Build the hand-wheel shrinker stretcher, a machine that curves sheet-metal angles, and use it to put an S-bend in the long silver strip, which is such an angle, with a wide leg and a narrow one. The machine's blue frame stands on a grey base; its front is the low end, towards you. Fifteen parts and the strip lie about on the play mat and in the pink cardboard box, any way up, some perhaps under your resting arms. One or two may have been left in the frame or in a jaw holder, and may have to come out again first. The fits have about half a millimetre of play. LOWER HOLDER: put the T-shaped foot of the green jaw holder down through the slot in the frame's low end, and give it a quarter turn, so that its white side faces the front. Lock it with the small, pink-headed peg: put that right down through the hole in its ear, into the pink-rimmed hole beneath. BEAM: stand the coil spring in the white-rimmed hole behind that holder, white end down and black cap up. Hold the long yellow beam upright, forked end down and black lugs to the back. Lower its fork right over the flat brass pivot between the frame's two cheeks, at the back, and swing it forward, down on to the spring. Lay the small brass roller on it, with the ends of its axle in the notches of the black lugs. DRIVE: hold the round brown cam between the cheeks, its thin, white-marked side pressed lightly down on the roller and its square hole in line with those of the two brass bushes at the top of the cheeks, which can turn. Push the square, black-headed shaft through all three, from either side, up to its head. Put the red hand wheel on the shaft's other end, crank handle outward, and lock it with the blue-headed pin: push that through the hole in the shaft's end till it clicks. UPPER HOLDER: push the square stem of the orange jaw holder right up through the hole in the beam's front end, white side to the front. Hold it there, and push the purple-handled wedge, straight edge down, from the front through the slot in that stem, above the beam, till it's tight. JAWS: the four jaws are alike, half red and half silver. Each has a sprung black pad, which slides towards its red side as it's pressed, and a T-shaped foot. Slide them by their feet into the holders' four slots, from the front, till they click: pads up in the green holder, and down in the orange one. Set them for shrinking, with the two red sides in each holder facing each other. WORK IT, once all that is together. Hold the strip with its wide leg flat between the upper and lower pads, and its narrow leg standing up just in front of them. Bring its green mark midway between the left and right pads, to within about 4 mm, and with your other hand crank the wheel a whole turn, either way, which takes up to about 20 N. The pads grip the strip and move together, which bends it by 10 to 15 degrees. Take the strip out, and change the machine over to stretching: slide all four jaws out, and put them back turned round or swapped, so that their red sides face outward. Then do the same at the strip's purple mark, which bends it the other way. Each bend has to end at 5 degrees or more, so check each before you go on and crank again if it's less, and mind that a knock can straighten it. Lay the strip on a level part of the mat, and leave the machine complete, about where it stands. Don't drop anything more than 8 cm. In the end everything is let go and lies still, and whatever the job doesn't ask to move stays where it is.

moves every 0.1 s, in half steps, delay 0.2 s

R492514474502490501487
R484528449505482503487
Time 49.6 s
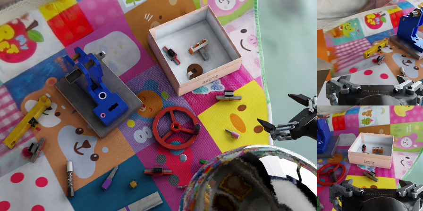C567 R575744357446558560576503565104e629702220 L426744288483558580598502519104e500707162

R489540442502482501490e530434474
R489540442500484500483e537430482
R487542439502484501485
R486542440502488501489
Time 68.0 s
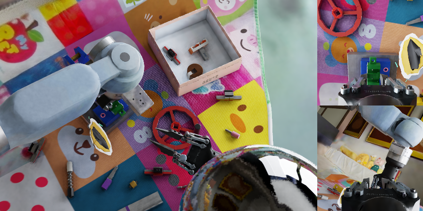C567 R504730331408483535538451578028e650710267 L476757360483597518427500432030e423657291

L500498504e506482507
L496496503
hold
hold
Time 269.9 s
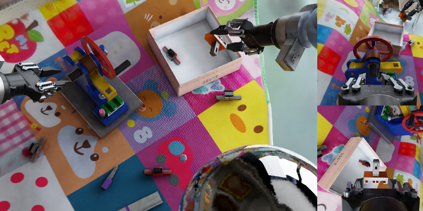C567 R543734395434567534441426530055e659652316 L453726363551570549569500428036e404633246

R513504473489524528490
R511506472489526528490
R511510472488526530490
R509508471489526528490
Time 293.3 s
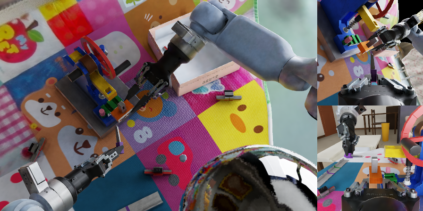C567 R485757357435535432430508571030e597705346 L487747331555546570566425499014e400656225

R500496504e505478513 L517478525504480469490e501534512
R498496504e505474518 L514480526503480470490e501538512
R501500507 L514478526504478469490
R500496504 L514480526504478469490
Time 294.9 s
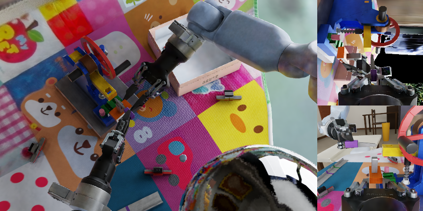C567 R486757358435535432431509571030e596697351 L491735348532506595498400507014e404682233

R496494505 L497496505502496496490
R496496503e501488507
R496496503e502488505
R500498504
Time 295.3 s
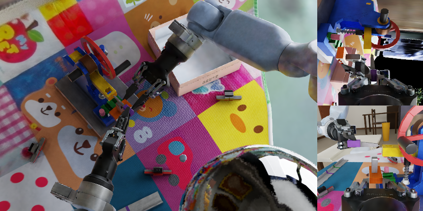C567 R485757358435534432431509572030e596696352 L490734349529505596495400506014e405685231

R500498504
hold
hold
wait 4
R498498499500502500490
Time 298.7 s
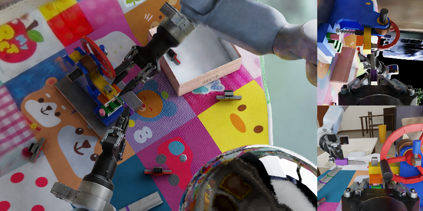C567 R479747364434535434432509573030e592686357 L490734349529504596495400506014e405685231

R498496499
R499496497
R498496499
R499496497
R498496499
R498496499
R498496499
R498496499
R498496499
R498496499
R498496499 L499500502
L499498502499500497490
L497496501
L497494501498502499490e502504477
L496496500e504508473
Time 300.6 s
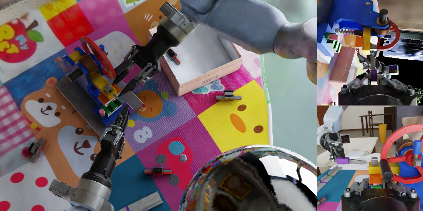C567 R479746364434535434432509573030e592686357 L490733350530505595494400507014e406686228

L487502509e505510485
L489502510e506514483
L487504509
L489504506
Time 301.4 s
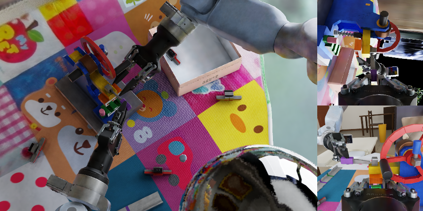C567 R480746364433535434432509573030e592686357 L488733352531505595493400507014e406688226

L489504504
L489504504
L489504504
L489504504
L489504504
L489504504
L489504504
L489504504
L489504504
L493504497
L497502492
L501502487
L505500489
L501502494e504508486
Le503506488
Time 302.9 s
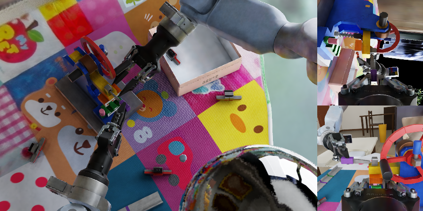C567 R479746364434535434432509573030e592686357 L488733351530505595494400507014e407688225

L495502502
L493502506
L489502508
L487502509
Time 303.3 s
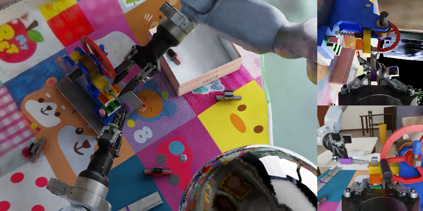C567 R479746364434535434432509573030e592686357 L488734351530505595494400507014e407689224

L489500508
L491502505e503506493
L492502503e504506491
L494502499
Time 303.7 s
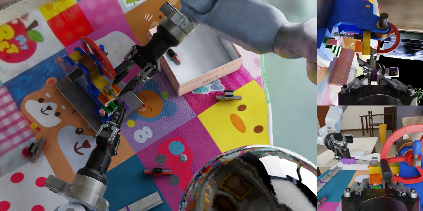C567 R479746364434535434432509573030e592686357 L487733352531505595494400507014e407689224

L496502500
L496502500
L496502500
L496502500
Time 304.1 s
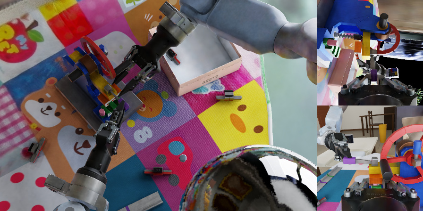C567 R479746363434535434432509573030e592686357 L487733352530505595494400507014e407689223

L496502500
L496502500
L496502500
L496502498
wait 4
L493504506
L488504512
L483504517
L483504518
L487502514
L490502513e506512492
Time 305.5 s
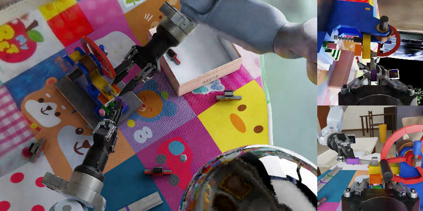C567 R479746363434535434432509573030e592686357 L485734354531505595494400507014e407689223

L490502513e508514493
L490502511
L494502508
L492502507
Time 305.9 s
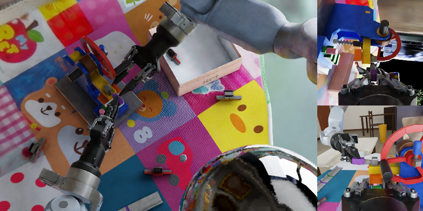C567 R479746363434535434432509573030e592686357 L483734356530505595494400507014e408690223

L489502508
L491502509
L492502507e505508494
L493502506e505510494
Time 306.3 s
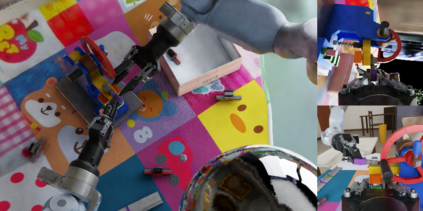C567 R479746363434535434432509573030e592686357 L482734357531505595494400507014e408691223

L492502507
L493502506
L493502506
L493502506
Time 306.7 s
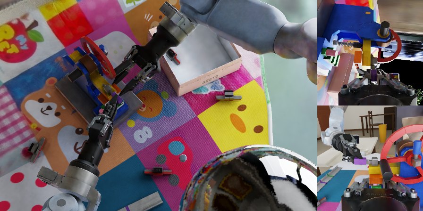C567 R479746364433535434432509573030e592686357 L482734357531505595494400507014e408691222

L493502506
L493502506
L493502506
L493502506
L493502506
L493502506
L493502506
R500500500500500500518 L489502508
R500500500500500500518 L487502509
R500502500500500500515 L487502509
R501510503501502498506 L489500510
R505506509 L489500508
R510502516e504484506 L488500508
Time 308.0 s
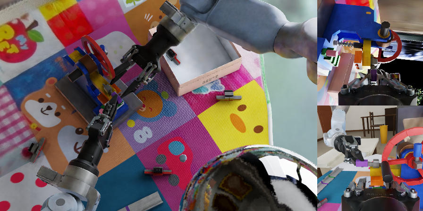C567 R480745363434534433431509572044e592685357 L482735357532505595494400507014e408692222

R519498522e506480507 L488500508e505510494
R520500527 L488500508e506510492
R520504523 L488500508
R518508517 L488500508
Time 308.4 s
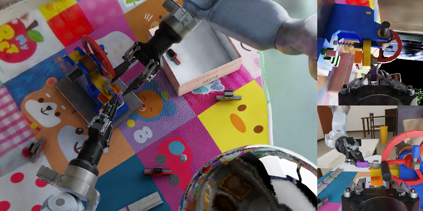C567 R482743366434533433432509572046e592683358 L482735357532505595494400507014e409692221

R517510515 L488500508
R518512513 L488500508
R520516509 L488500508
R520516509 L488500508
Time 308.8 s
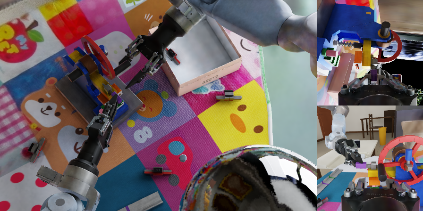C567 R483741368433533434432508573046e593682358 L482735357532505595493400507014e409693221

R520518509e503486504 L488500508
R516518508e500486504 L488500508
R514524502503500493500 L488500508e504508495
R512524499 L488500508e504508495
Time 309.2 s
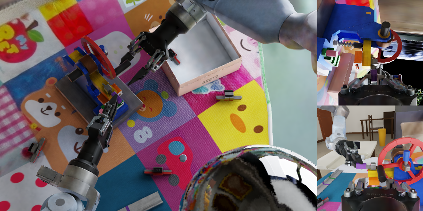C567 R484740370432533434432508573046e593680359 L482735357532505595494400507014e409693220

R512522497 L488500508
R512524499 L489500508
R512524499 L489500508
R512524499 L488500508
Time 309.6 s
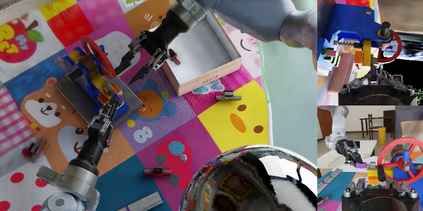C567 R484739370432533434432507573046e593679359 L482735357532505595493400507014e410693220

R512524499 L488500508
R512524499 L488500508
R512524499 L488500508
R507516499 L488500508
R504512500 L488500508
R504506502 L488500508
R504506500 L488500508
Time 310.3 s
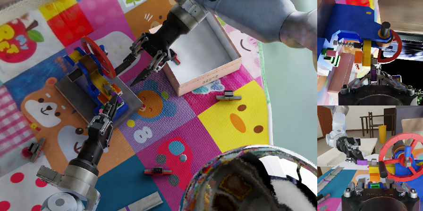C567 R485742370433535434432508573046e593680359 L482735357532505595493400507014e410694220

R503506499 L488500508
R503506499 L488500508
R503506499 L488500508
R503506499 L488500508
R503504499 L488500508
L488500508
L488500508
L488500508
R512504512491514505496 L495500502
R525508527484528510500 L501500498
R540514536482534509493 L501500498502498501518
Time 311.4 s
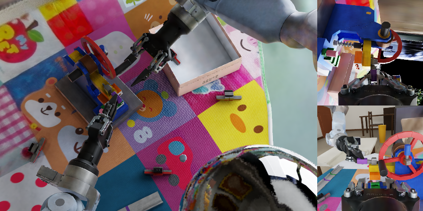C567 R486742371430532436435509575046e596681358 L482735357531505595494400507014e410694220

R540508538484532510495 L500498500502498501518
R543504540484532510492 L501500498500500500515
R550508543485534508494 L511496496501502498505
R532504526491520505500 L511496496
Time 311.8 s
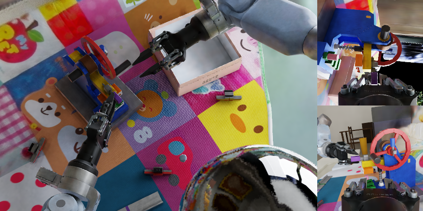C567 R495744380415521452454515588038e607685354 L480735357529505596495400507029e410694219

R533502524492518503495 L509494491
R539496536490526507500 L508492484
R548508535492524503500 L508494484
R546506530492520503495 L505494469
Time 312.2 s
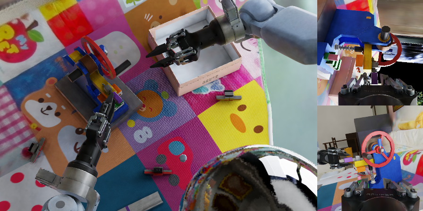C567 R503745388407515467470520593032e617686350 L479735356528505596495400507030e410693218

R546496535493524506495 L502494453e499480460
R556504537493524501500 L502496448e498476457
R555504532493522501495 L507494470
R552500535495522502500 L511492490
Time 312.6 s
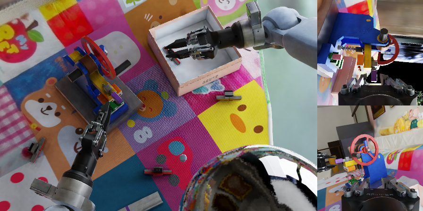C567 R514747395402513482485525596027e626685345 L477735349528505596495400507030e409690214

R560504537495524502500 L514490498
R536500521497514501500 L512492497
R538498518496514500500 L507496499
R549494527496518500500 L504498500
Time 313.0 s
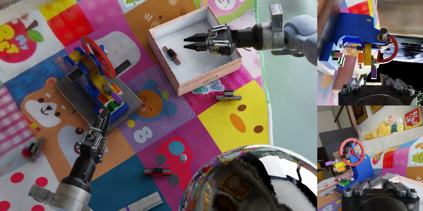C567 R525748401401512496499528596023e633683341 L478735347529505596494400507030e409689212

R568500534496522498500 L504498500
R537498520497514501500e524500478 L504498500
R534496516497512501500e524500478 L504498500
R548496525496516500500 L504498500
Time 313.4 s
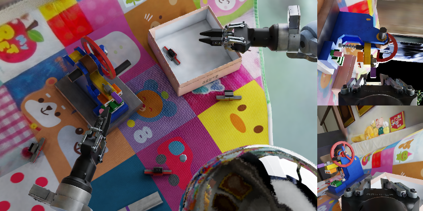C567 R535747407401512508511530595023e639681337 L478734347529505596494400506030e409689212

R569496537496522498500
R541498521498514499500
R537494515498512499500
R550488521498516499500
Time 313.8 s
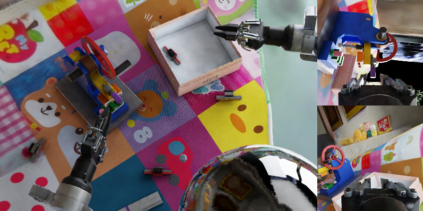C567 R545747412403514519522532592023e644679332 L478734347529504595494400506030e409689212

R571490528497520496500
R539494516499510497500
R535492514499510497500
R552488522499516497500
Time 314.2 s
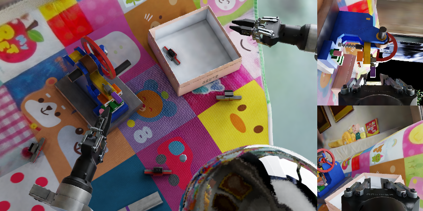C567 R556746416405516528532533589023e649675329 L479734347529504595494400506030e409689212

R571486528497520496500
R540490514498510499500
R536488512499510497500
R551484519499514497500
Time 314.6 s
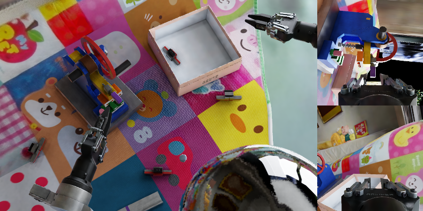C567 R566744421409518538542533585023e652670325 L479734347530504595494400506030e409689212

R568480525500518496500
R539488516499510497500
R536484512499510497500
R551476519500514496500
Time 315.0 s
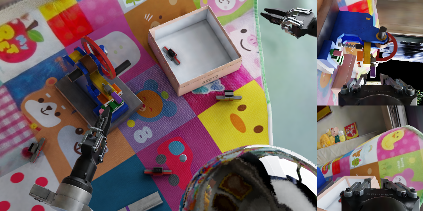C567 R577742424414521546551532580023e656666322 L479734347530504595494400506030e409689212

R568470525501518494500
R535480514501510498500
R531480514499510497500
R546474519500514496500
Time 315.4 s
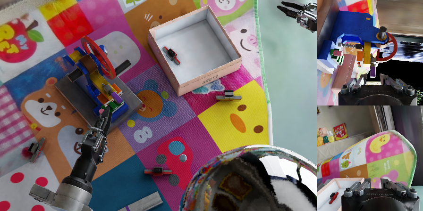C567 R587738428419524554559530575023e658661318 L479734347530504595494400506030e409689212

R565462526501516494500
R535476514502510496500
R530470516502510496500
R537462520501512494500
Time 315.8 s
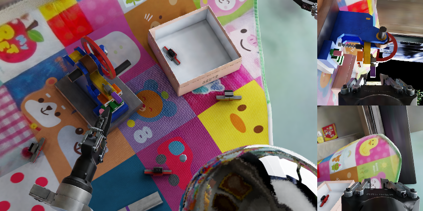C567 R597733432426527561567527569023e661656314 L479734347530504595494400506030e409689212

R554446527502516490500
R528464515503508495500
R517462517501508494500
R525454523501512489500
